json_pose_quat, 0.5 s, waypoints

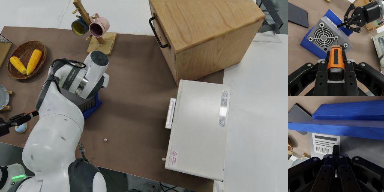R 519 -22 115, -13 62 -77, -72 -60 -36, 0. L 348 93 215, 68 -49 -55, -13 -82 56, 25. Camera 254 -572 924, 31 24 -92, 20 -96 -18
{"right": {"position": [0.519, -0.022, 0.115], "rotation": [0.283, -0.874, 0.349, 0.186], "gripper": 0.000}, "left": {"position": [0.348, 0.093, 0.215], "rotation": [0.299, 0.879, 0.051, 0.367], "gripper": 0.025}}

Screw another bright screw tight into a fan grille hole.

{"right": {"position": [0.509, -0.020, 0.109], "rotation": [0.280, -0.877, 0.341, 0.191]}, "left": {"position": [0.356, 0.088, 0.208], "rotation": [0.299, 0.880, 0.050, 0.366], "gripper": 0.000}}
